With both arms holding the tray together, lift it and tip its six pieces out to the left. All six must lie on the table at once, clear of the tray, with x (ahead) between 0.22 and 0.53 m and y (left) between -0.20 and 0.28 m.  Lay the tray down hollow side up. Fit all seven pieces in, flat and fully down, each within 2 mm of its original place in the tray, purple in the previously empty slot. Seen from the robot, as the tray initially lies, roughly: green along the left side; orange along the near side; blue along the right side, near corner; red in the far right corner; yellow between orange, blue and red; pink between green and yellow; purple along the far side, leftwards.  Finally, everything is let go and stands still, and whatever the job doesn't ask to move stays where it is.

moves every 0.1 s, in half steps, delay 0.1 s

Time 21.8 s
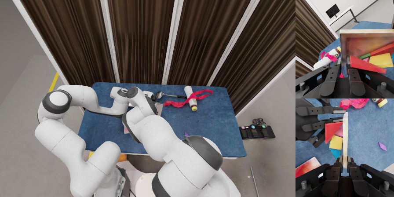C555 R516737378536593511586472457009e531621273 L528743404595530492476554419010e399659342

R519500491495500491491 L526506489498500490490
R525500487497500492491 L533506488497500492490
R532500485493502495491 L539510484493502495490
R535498484489502495491 L544512484489504495490
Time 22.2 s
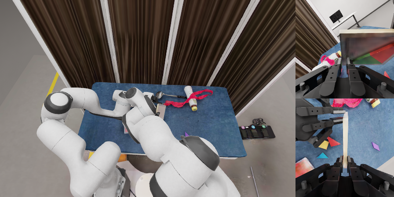C555 R521738375542590507583464458009e530622274 L533744401597523491480553418010e399666345

R533496494477508499491 L546522485477508497490
R529496499468512499491 L545530486470512500490
R521496511462518503491 L540536489462518501490
R517500516459520504491 L535540489461520505490
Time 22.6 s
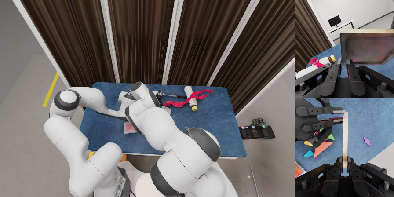C555 R528738373544589491580456459009e531621280 L541747397597519482476539411010e404669351

R507504518461520505491 L524542490463522506490
R504506521466518503491 L518538493469520506490
R497504516479512504491 L508526497479514504490
R495502511485508505491 L503520499488510503490
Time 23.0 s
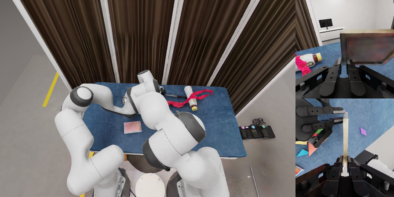C555 R532739377537583458576447462009e526628298 L548755394592514463461511409010e416672359

R493496506495504502491 L500508500495506502490
R497496503 L502504501
L502504501
R496498498 L500504500
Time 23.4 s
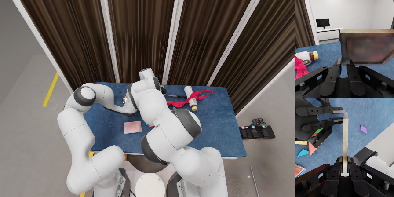C555 R531739378535582454575446462009e524631303 L548757394590513459458507409010e419674360

R497496501
R497496501
R497496501
R498496499
R498496499 L503504499
L503504499
L502504501
L502504501
L502504501
R503488493502498510491 L499498497505496509490
R506478485507494518491 L497490492508494517490
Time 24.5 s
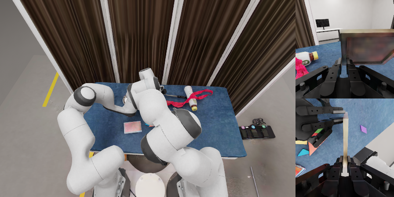C555 R531739378534582454576447462009e527629301 L548756394590514459458507410010e419672360

R519466467513488536491 L492480479515488537490
R524460458516484544491 L488478471516482548490
R518478464510490533491 L492490477512488533490
R515498469503494519491 L494498469510488533490
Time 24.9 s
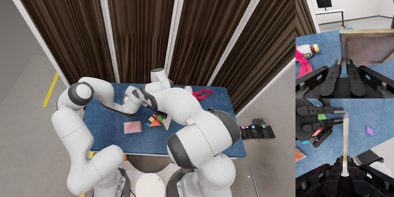C555 R535733371516592463589471465009e547615294 L546752390586540469464506407010e421654354

R511500485507492514491 L495502487504490517490
R504498480508492517491e435506427 L493504486503494512490
R521492470512490533491e420510396 L493498475503492523490
R520492474512490529491 L493498486506492522490
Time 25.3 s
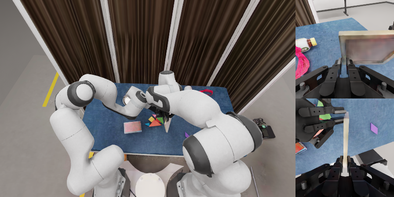C555 R538733367505594467594484469009e556611288 L545752387582552475468505405010e426643348

R524500454508488538491 L487500464511486541490
R534500451509482551491 L488500458508480547490
R544506438510480563491 L484500445512476559490
R544512436510478559491 L488498443511478561490
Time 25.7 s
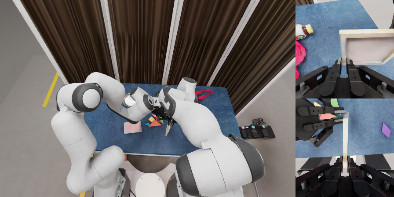C555 R544733358477593472596518480009e551612274 L543752379564576488478503403010e440627337

R538520451508478558491 L485504453505480554490
R522514479503488534491 L491504475499486532490
R521520481501488533491 L493508482497488527490
R509512493505490519491 L489508485498488525490
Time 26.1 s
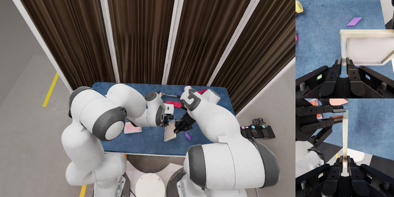C555 R551736348450582470586550493009e559610277 L541752371536593498489502401010e463614315

R525536482501490538491 L494512478499488532490
R518526494501490522491 L492514483501488529490
R522548494500488537491 L493526482498486536490
R517528501502490520491 L496518490501488529490
